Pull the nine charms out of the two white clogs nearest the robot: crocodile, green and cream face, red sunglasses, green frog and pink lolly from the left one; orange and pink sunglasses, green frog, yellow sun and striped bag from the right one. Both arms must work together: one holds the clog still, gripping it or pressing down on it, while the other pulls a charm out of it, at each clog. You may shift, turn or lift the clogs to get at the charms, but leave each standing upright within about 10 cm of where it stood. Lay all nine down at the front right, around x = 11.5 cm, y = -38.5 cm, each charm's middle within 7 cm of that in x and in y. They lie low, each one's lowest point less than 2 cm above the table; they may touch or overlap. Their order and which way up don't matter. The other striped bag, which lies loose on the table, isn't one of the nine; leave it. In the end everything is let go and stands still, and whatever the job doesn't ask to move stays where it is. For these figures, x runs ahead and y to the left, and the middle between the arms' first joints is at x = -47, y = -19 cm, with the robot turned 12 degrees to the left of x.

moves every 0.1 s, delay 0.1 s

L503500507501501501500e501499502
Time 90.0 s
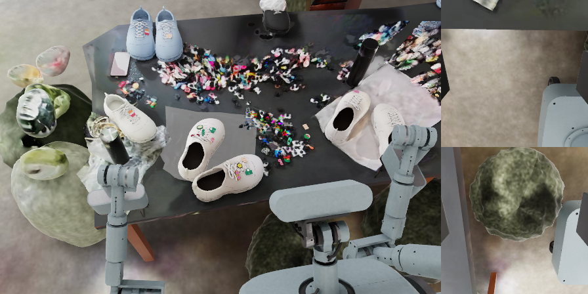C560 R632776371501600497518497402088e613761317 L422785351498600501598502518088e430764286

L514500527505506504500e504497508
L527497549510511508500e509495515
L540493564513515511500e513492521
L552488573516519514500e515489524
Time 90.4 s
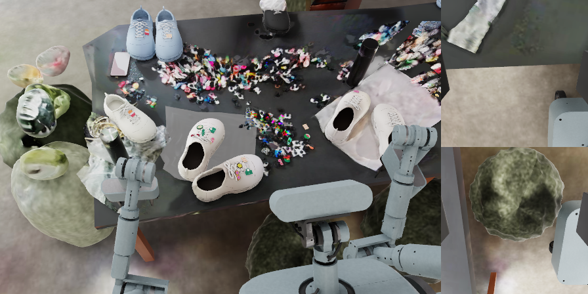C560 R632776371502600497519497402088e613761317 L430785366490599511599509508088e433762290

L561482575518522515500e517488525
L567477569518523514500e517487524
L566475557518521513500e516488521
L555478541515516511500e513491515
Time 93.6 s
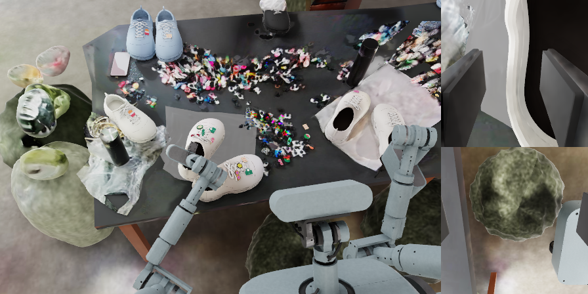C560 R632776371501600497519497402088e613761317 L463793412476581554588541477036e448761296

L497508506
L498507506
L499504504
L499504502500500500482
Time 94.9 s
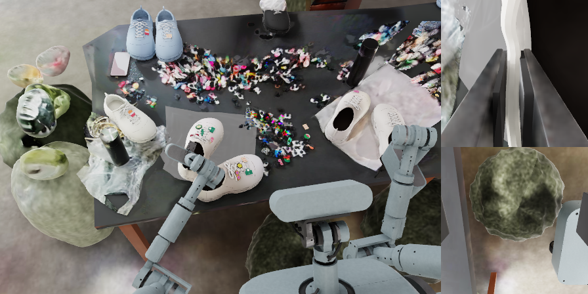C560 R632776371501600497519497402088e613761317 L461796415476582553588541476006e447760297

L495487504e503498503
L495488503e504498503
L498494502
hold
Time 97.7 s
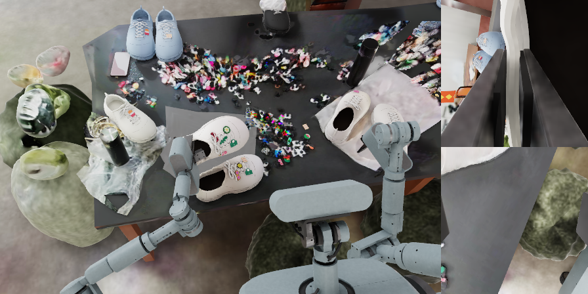C560 R616767401502595532559524423088e617760322 L472751405501539592527588462006e404753287

R421468555523463494500e513496514
R407469542523462494500e513496514
R397473525522461495500e513495513
R393479507520461495500e513495513
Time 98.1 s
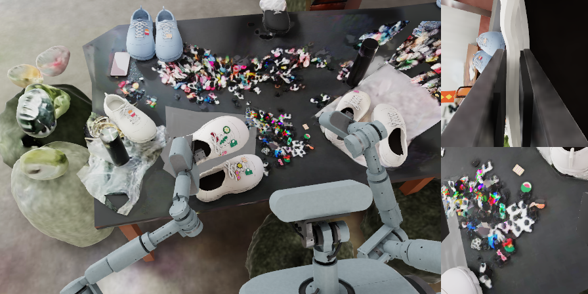C560 R581755419485581557589537472088e622759327 L472751405501539592527588462006e404753287

R395486490517463496500e511494513
R402494475515466497500e510494512
R414501465512470498500e510495509
R429506461509473498500e507496508
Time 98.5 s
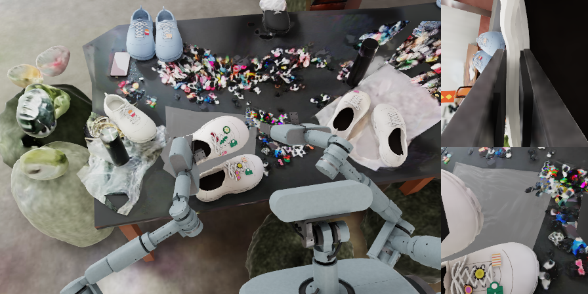C560 R531749411451565558587532538088e627757332 L472751405501539592527588462006e404753287

R445508464507478499500e506496506
R462508471505485499500e505497505
R480505482503492499500e502498503
R493502494e501499501
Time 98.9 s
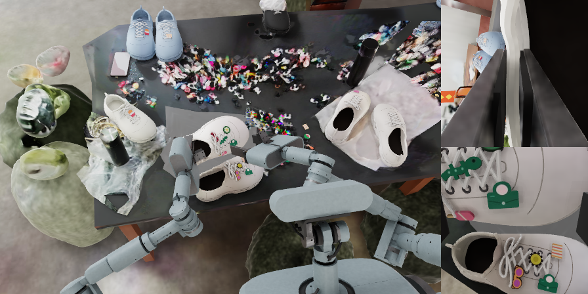C560 R514752399439562550576527560088e629756334 L472751405501539592527588462006e404753287

hold
hold
hold
hold
R497501503502500498460
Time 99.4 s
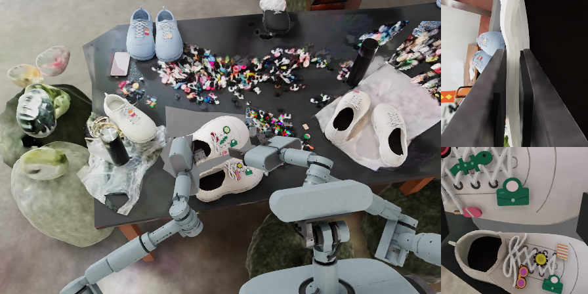C560 R513752398438561549575527561088e629755334 L472751405501539592527588462006e404753287

R493503506504499495460
R493505507502499497469
R493505506500500500486e488504493
R493507505500500500494e488506490
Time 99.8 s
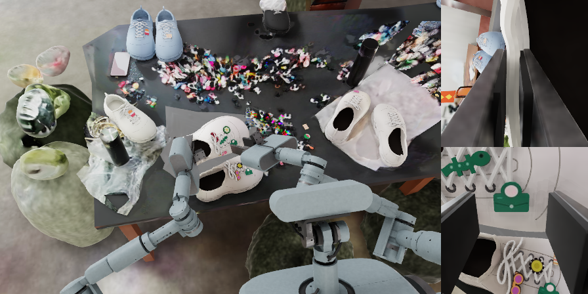C560 R511754401440562551575521562043e627754336 L472751405501539592527588462006e404753287

R493507505
R497504504
R497503503
R495504503
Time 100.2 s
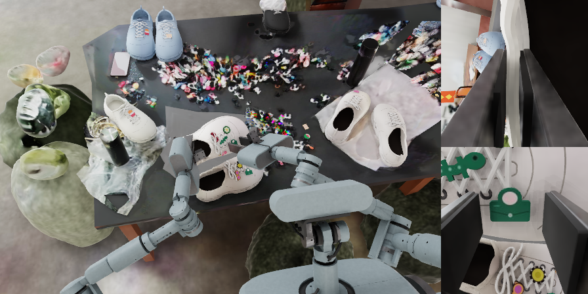C560 R509756403440562551575521562040e624755334 L472751405501539592527588462006e404753287

R496505504
R496504504
R498502502
R500501501500501500460
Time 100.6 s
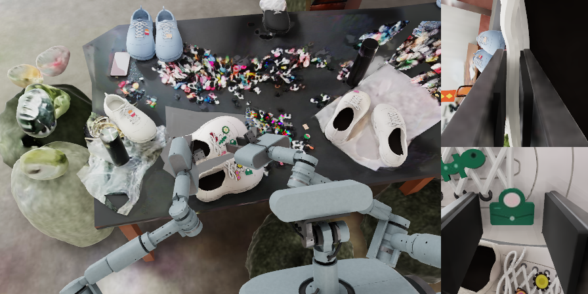C560 R507758404440562550575522562040e623755333 L471752405500539592527589462006e403753287

R500501500500501500460
R500500500500500500475
R500500500500500500475
R500500500500500500475
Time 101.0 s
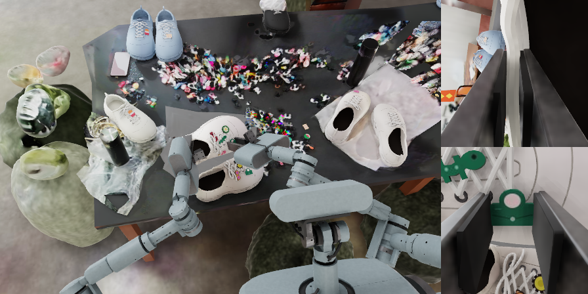C560 R507758404440562551575521562026e623755333 L471751405500539592527589462006e403753287

R502498498
R504496497
R506494495
R508492493
R508492493
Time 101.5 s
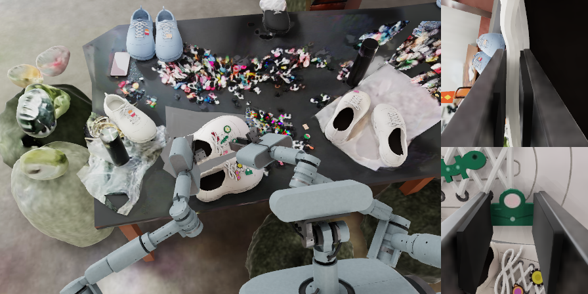C560 R509756403441562551576521562026e624755333 L473751405501539592528588462006e404753287

R504495496e498503496
Re496502496
hold
hold
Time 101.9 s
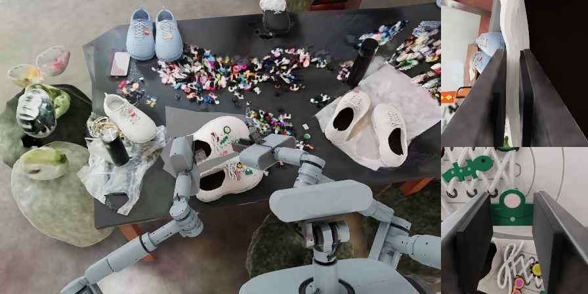C560 R510754401440562551575521562026e624756332 L472751405501539592527588462006e404753287

hold
R509510504498501498490e503500500
R535534511492505492490e512502501
R569561517485510485490e523503500
R598577515480513480490e533504500
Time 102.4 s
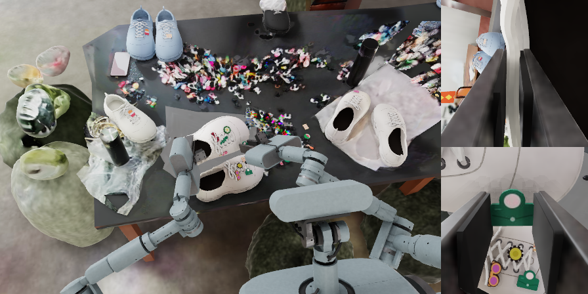C560 R522764404449571548581520556026e628756332 L472751405501539592527588462006e404753287

R619579506477515478490e539503499
R627570494475515478490e542502497
R623555483475514480490e540500497
R607538477478512484490e536499496
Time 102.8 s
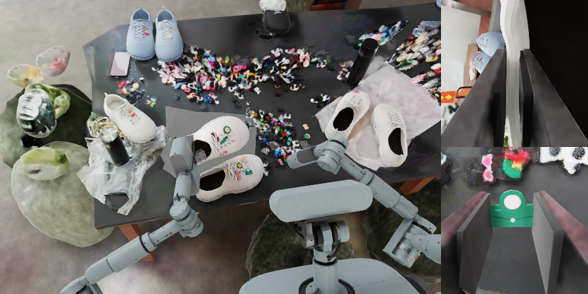C560 R573796404486596524595506532026e643757332 L472751405501539592527588462006e404753287

R582523477483509488490e528499496
R548511485490506493490e517499498
R517503495497502498490e506499499
R502500500
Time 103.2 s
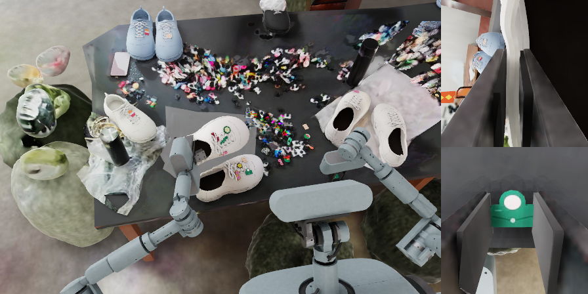C560 R603805396503600503598496520026e654757331 L472751405501539592527588462006e404753287

hold
hold
hold
R500500500500500500514
R500499500500500500510
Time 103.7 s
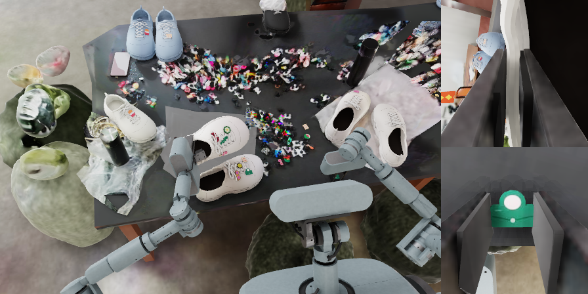C560 R603805396503600503598496520031e654757331 L472751405501539592527588462006e404753287

R500494500500500500507
R500489500
R500493500
R500498501
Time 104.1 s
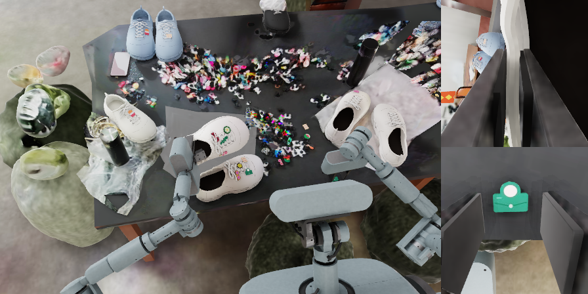C560 R603803396503600503598496520038e654756331 L472751405501539592527588462006e404753287

hold
hold
R485495506500499502500e493496506
R447479521503496508500e474486522
R402455536506492514500e453470539
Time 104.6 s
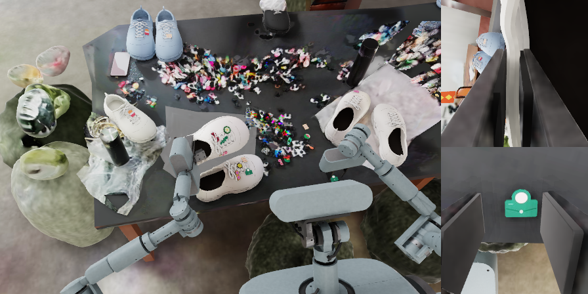C560 R597801399500600504598499522038e650753335 L472751405501539592527588462006e404753287

R369430541508488517500e435452549
R353408534510485517500e426436549
R415442516506491509500e457459527
R420439506506492509500e459456520
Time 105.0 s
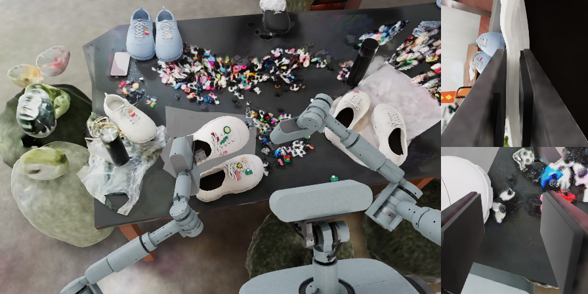C560 R545772413475596513590518539038e625734352 L472751405501539592527588462006e404753287

R393418501508489511500e446437521
R401415493509489510500e448436515
R442447492506493505500e469460506
R480480496502497501500e488484502
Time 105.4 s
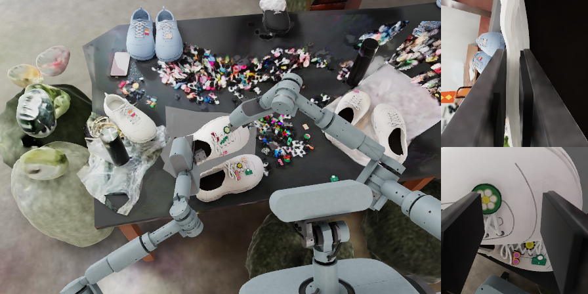C560 R505740412460590518580525554038e607713359 L472751405501539592527588462006e404753287

R496496499
hold
hold
hold
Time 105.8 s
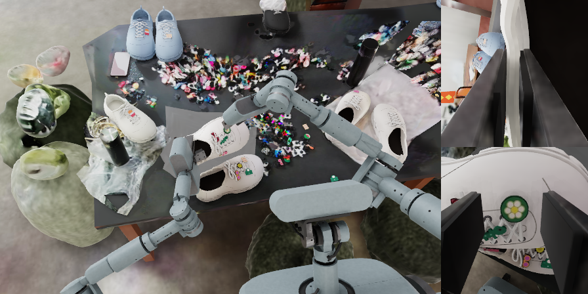C560 R505740412460590518580525554038e605710359 L472751405501539592527588462006e404753287

R499506501
R497512501499500501500
R496514501
R496513501498499500500e508492506
R497511501e510489508
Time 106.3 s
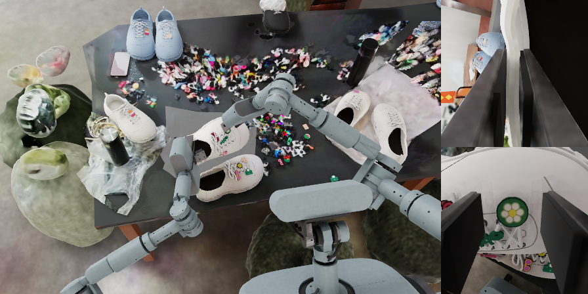C560 R502746411458590515579528555038e605711359 L472751405501539592527588462006e404753287

R499510504
R496510503
R496509501
R498504500500500500462
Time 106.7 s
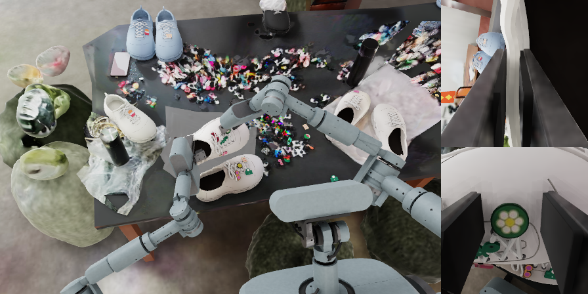C560 R502749413459590515580527554038e606709360 L472751405501539592527588462006e404753287

R500501500500500500462e504497503
R500500500500500500477e504496503
R501500501500500500477
R500500500500500500477
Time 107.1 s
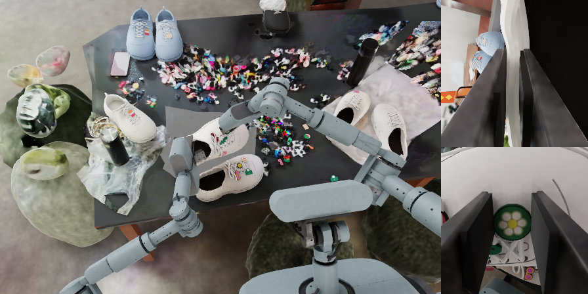C560 R501749413458590516579527555024e607709361 L472752405501539592527589462006e404753287

R502497499
R503494499
R504491499
R505488498
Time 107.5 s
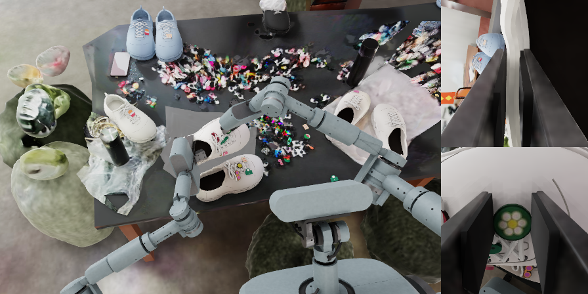C560 R502748412459590515579527555024e607708361 L473751405502539592528588462006e404753287

R506487498
R506487498
R506488498e509492506
R504491499e509492505
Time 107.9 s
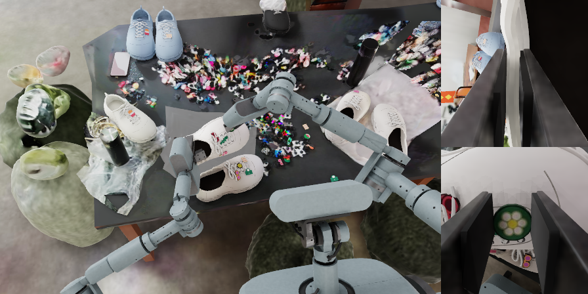C560 R505743411459590515579527555024e609707362 L472752405501539592528588462006e404753287

R503496501
hold
hold
hold
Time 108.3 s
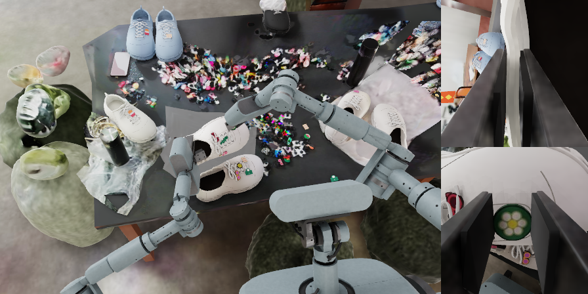C560 R506741411459590515579527555024e612706363 L472752405501539592527588462006e404753287

R518518504498502497490e510507501
R567563510492505489490e533526500
R624610506485508479490e558546496
R584573501490505486490e539530496
R598576489488505485490e546531491
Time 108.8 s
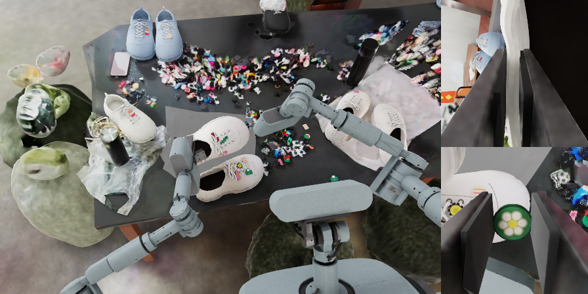C560 R541772413479598504588517544024e629719362 L472752405501539592527588462006e404753287

R649602469481506476490e568541482
R599567477487505484490e544526487
R575545474490503488490e534517487
R574538473490502489490e533515487
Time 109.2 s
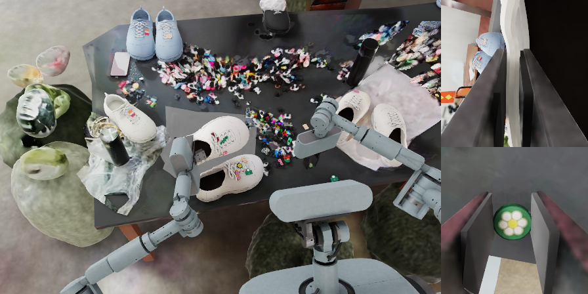C560 R582799404502599486593503537024e646729357 L472752405501539592527588462006e404753287

R539520486495502494490e517508493
R505503498
hold
hold
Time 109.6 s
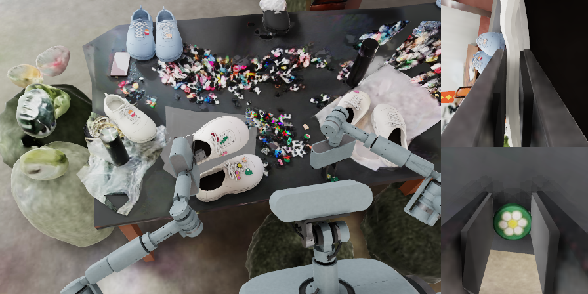C560 R596807399510597479594498535024e653732354 L472752405501539592527588462006e404753287

hold
hold
R500500500500500500514
R500499500500500500510
R500494500
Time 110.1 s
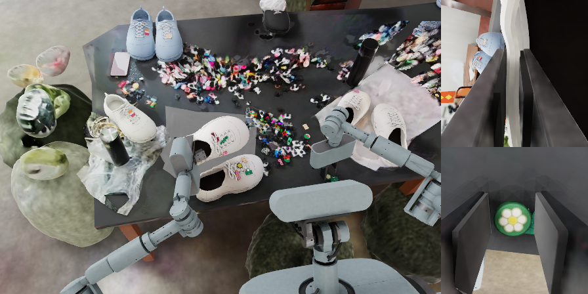C560 R596807399510597479593498535032e653732354 L472752405501539592527588462006e404753287

R500489500
R500492500
R500498501e497504498
Re497504498
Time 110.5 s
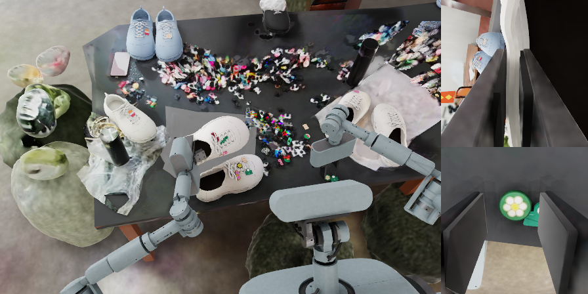C560 R597803399510598480594498535034e653731355 L472752405501539592527588462006e404753287

hold
hold
hold
hold
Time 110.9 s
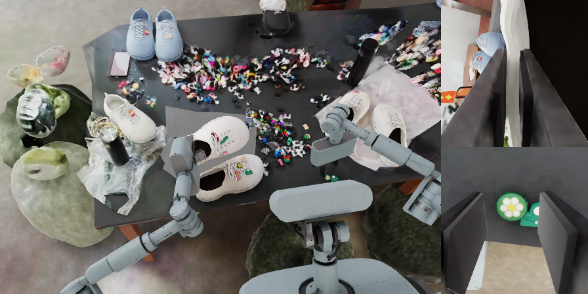C560 R596804399510597480594498535034e651731355 L472752405501539592527588462006e404753287

hold
R485493505501499502500e492497503
R447472518505498507500e470487511
R401444529510495513500e444473519
R366416529514492517500e423457520
R351396518515491518500e413444515
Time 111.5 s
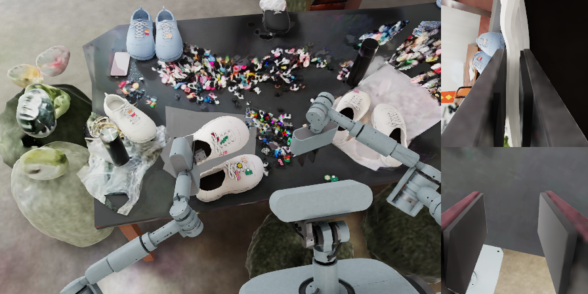C560 R566788407497599490591507541034e637724359 L472752405501539592527588462006e404753287

R414436505508494510500e448464506
R418433494509494509500e450462500
R391410484512492512500e434447494
R396409473511490511500e438447489
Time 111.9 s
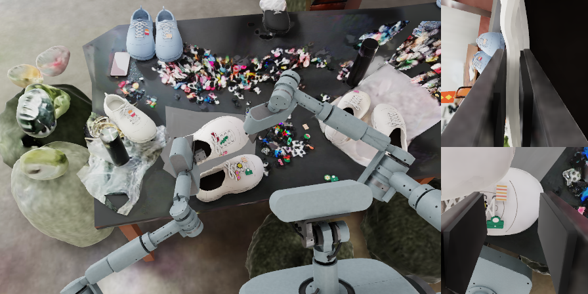C560 R519752409478597506584516552034e610706362 L472752405501539592527588462006e404753287

R439445479507494506500e462467490
R478479491503497502500e486488495
R497497498
hold
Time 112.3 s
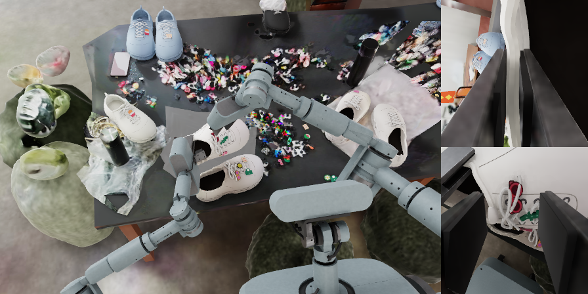C560 R496732402469594512578518560034e595693359 L472752405501539592527588462006e404753287

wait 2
R498506501500500500494
R497511502500500500494
R497513502
R496514502e503499502
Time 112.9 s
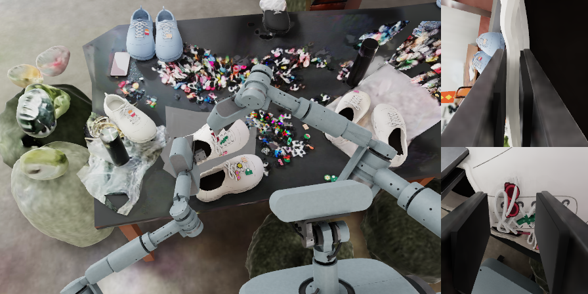C560 R496735403469594512578518560030e594694359 L472752405501539592527588462006e404753287

R498508501e505496503
R499508502
R497511502
R496513502
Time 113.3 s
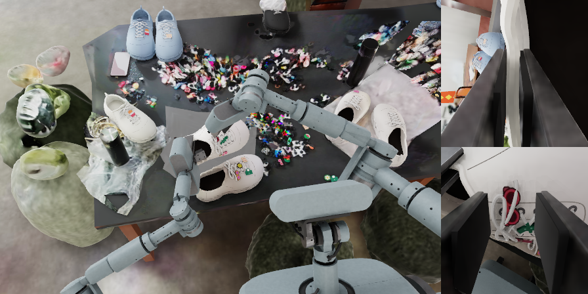C560 R495740404469594512578518559029e594694359 L472752405501539592527588462006e404753287

R496514502
R498508501
R498508500
R496511501
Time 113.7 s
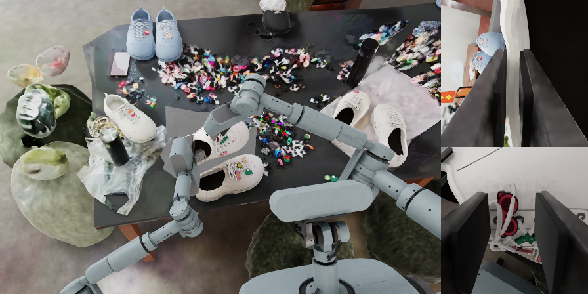C560 R493744405469594512578518559029e594695358 L472751405501539592527588462006e404753287

R497509501
R499503500500500500471
R500500500500500501471
R501500501500500500488
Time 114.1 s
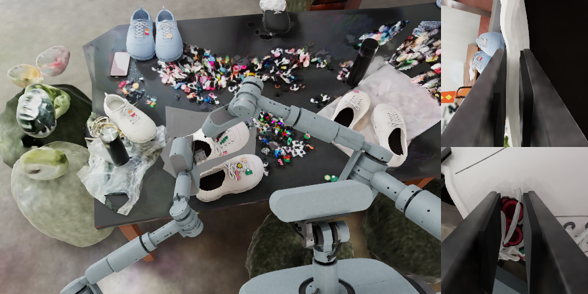C560 R492747405469594512578518560013e593696358 L472752405501539592527588462006e404753287

R501501500500500500488
R500500500500500500488
R502497500
R502493499
R503490498
